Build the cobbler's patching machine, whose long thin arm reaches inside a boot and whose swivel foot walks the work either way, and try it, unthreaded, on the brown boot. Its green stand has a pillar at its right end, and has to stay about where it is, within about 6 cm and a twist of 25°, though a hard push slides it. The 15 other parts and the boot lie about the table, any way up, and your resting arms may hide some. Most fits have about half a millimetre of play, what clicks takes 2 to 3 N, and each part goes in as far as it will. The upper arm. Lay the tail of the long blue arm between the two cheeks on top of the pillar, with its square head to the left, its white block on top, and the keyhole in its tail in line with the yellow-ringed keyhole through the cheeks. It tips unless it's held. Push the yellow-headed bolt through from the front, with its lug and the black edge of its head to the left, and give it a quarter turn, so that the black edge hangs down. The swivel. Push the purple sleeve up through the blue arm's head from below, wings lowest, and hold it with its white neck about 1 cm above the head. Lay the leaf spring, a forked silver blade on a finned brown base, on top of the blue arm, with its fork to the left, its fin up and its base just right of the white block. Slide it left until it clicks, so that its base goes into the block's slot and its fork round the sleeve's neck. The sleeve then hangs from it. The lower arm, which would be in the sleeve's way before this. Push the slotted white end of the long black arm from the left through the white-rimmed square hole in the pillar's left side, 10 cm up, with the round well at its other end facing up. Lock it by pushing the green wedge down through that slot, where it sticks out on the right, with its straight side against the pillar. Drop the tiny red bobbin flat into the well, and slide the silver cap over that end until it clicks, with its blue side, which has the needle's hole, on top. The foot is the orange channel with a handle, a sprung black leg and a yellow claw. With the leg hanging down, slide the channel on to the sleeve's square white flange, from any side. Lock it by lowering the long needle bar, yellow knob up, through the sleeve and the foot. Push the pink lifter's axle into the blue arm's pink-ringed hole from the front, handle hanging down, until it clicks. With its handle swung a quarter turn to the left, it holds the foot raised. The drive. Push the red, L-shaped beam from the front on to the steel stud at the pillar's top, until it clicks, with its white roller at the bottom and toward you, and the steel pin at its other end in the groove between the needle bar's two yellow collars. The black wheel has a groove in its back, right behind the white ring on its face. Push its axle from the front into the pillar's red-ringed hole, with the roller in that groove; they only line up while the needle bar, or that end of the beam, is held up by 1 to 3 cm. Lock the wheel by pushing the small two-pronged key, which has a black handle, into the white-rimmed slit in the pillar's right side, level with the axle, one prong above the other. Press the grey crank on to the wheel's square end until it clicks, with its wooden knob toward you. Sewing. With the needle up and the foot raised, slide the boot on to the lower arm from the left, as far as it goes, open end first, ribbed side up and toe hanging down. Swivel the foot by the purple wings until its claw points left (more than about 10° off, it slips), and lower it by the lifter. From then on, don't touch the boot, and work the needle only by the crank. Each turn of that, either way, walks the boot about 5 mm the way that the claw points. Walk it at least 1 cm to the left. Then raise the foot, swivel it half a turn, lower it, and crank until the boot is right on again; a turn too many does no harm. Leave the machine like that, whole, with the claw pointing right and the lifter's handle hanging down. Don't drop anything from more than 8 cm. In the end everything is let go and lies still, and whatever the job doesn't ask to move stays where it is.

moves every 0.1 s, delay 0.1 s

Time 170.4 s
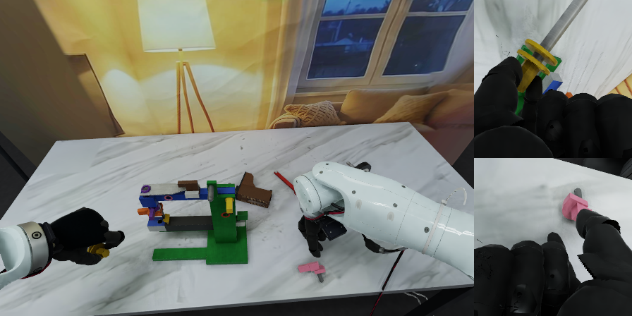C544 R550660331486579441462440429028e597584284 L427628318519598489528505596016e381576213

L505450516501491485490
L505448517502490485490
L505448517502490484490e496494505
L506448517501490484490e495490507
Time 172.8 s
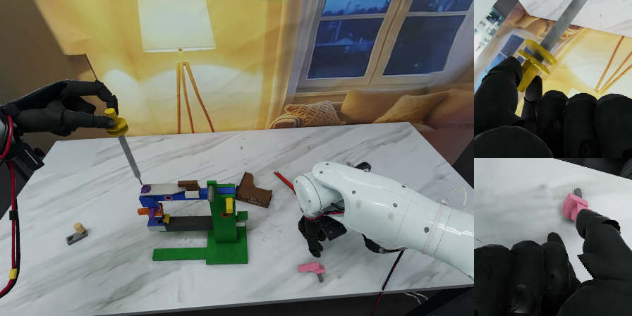C544 R550660331486579441462440429028e597584284 L445564346597525507491509599016e373553233

L501500502
hold
hold
hold
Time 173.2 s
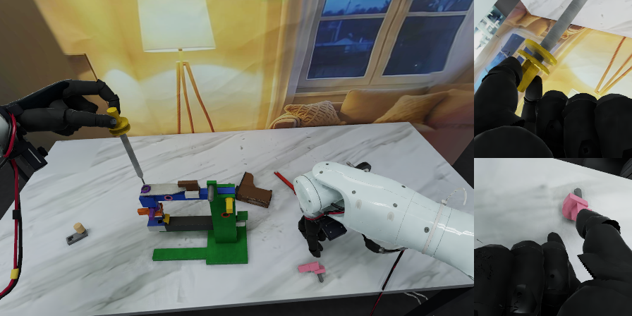C544 R550660331486579441462440429028e597584284 L446564347597525506491510599016e373552234

hold
L500507500500499500490
L500514500500497500490
L501519499500497500490
L501517498499497500490
L501513498
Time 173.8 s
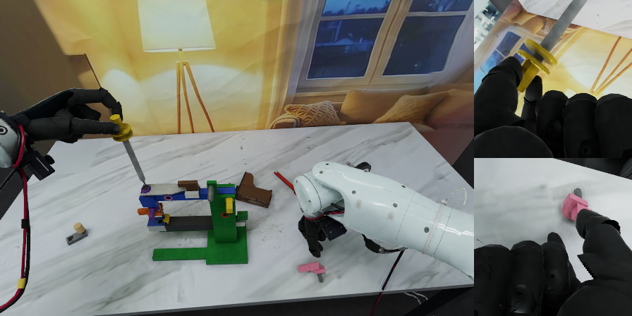C544 R550660331486579441462440429028e597584284 L445569347596525510487509599016e373552233

L501509499
L501508500
L500506500
L500506500
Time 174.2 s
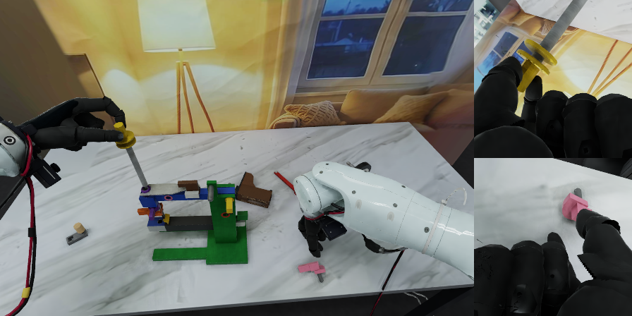C544 R550660331486579441462440429028e597584284 L446573347596525511486510599016e373553233

L500506500
L500507500
L500507500
L500505500
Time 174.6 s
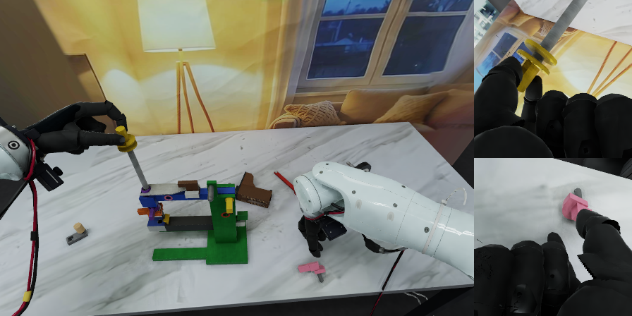C544 R550660331486579441462440429028e597584284 L446575347596525511486510599016e373552233

L500503499
hold
hold
hold
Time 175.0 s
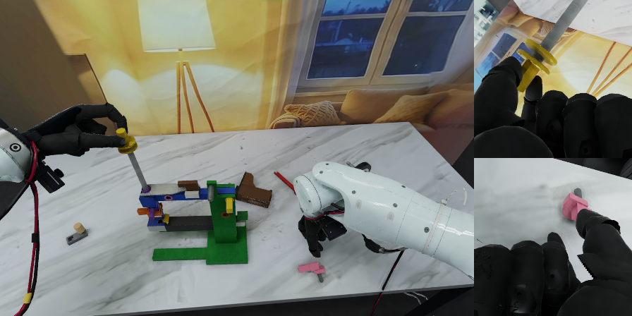C544 R550660331486579441462440429028e597584284 L446576347596525511486510599015e373552234

hold
L501510500
L501519500
L500526500
L500527500
L500527499
